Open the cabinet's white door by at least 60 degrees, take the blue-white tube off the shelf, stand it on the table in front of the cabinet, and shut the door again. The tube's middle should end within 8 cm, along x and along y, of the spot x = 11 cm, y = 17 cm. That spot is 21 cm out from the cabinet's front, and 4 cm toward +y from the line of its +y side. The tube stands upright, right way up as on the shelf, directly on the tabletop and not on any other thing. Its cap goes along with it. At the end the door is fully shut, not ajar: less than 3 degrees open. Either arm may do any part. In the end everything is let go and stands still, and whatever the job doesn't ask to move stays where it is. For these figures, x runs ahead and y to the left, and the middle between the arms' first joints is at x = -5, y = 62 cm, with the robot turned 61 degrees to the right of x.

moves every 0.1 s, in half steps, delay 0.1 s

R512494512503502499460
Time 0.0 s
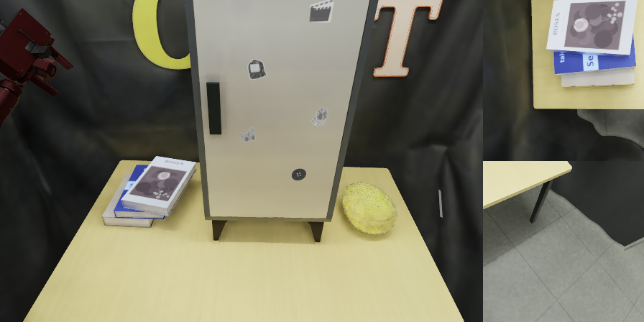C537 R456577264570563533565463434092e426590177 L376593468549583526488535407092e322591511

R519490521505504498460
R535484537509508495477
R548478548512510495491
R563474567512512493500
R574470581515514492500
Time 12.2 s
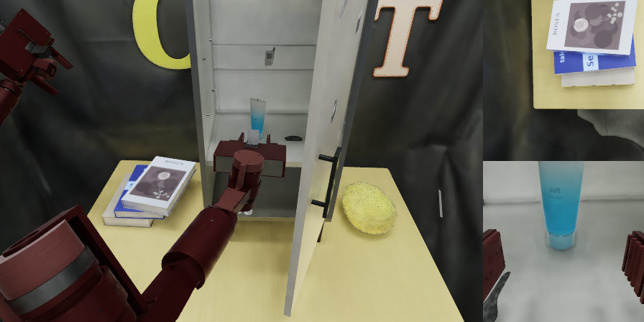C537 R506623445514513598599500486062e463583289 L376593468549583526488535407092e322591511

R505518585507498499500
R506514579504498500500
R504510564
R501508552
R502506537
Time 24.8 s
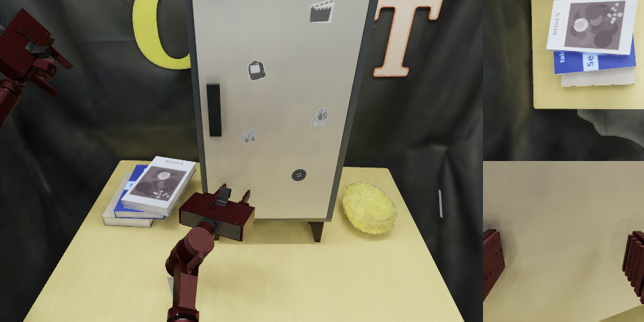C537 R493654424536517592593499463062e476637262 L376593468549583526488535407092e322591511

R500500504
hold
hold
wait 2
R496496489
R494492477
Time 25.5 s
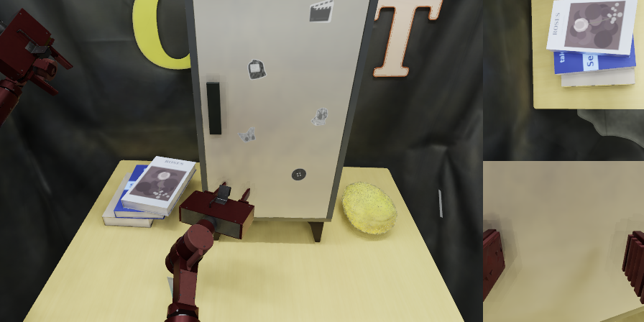C537 R492654425536517592593500463062e476637263 L376593468549583526488535407092e322591511

R493486461
R492482449
R491482442
R490478439
R492480445
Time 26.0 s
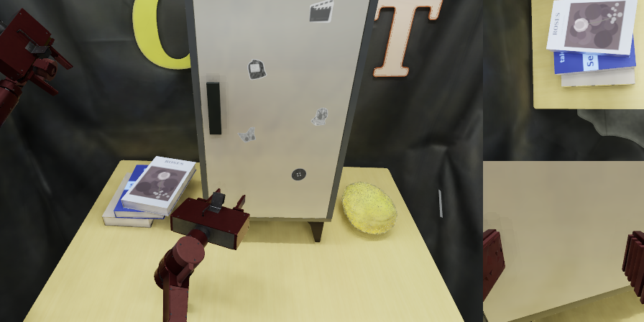C537 R489650412536517592593500463062e476634252 L376593468549583526488535407092e322591511

R494484454
R495490469
R497494479
R498496490
hold
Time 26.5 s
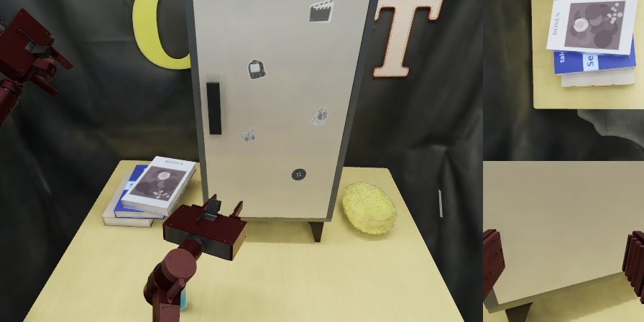C537 R488647404536517592593500463062e476632244 L376593468549583526488535407092e322591511

hold
hold
hold
hold
hold
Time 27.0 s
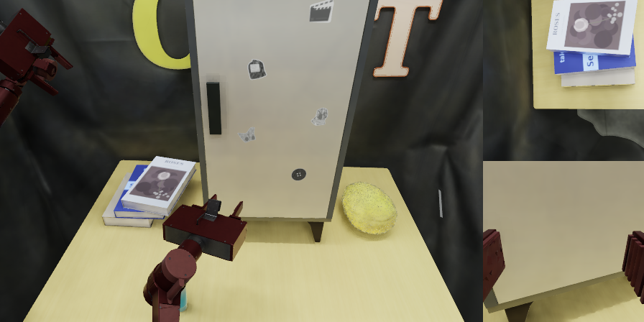C537 R488647404536517592593500463062e476631244 L376593468549583526488535407092e322591511

hold
hold
hold
hold
hold
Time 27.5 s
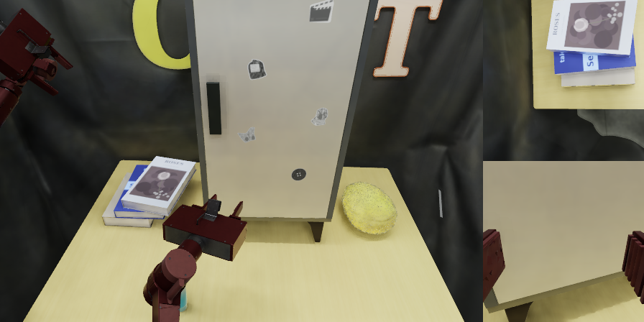C537 R488647404536517592593500463062e476631244 L376593468549583526488535407092e322591511

hold
hold
hold
hold
hold
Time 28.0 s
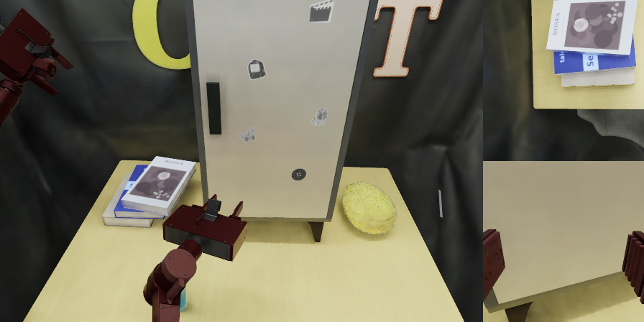C537 R488647404536517592593500463062e476631244 L376593468549583526488535407092e322591511

done
